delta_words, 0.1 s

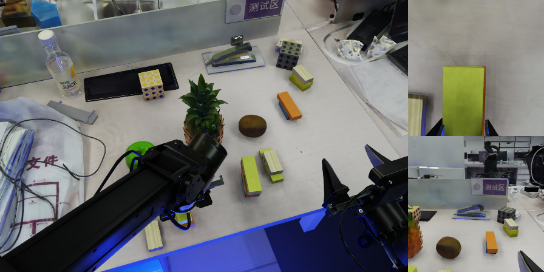R 261 531 326, -33 -7 94, 94 2 33, 88. L -51 644 292, -12 94 31, 94 1 33, 28. Camera 720, 0 82 58, 100 0 0

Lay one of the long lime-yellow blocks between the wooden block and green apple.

R right 0 L left 32 up 6 away 12 tipaway 1 cw 1 close 13
